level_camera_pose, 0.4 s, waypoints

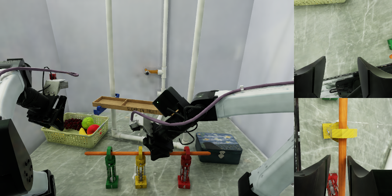R 20 369 452, -63 75 22, -1 -30 95, 26. L -328 290 504, 18 74 65, 96 0 -27, 52. Camera 520, 0 35 94, 100 0 0
R505592363437575522499470595026 L418572376518574565596500473052

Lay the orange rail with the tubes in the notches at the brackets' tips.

R503596365435572523499469595026
